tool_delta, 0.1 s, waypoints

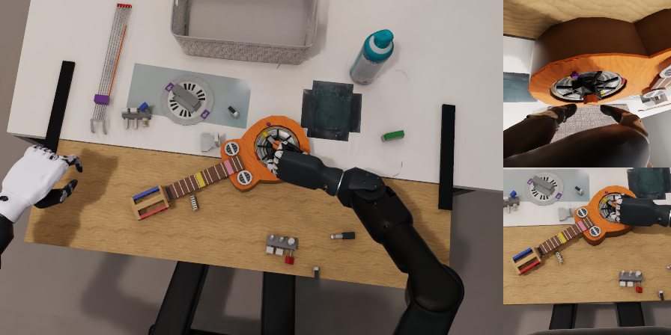R 68 958 239, -24 69 68, -97 -12 -22, 28, tips -16 94 168, -16 146 178, -33 104 137, -39 104 115, -53 104 115. L -345 863 158, 52 85 -3, 45 -25 85, 21, tips 42 110 147, 41 159 145, 50 116 106, 63 116 91, 86 113 82. Camera 1038, 0 98 20, 100 0 0

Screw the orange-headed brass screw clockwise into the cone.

R499505506500500500505t500501500i500499500 L500500501500499500501t500500500i500498500l500500500
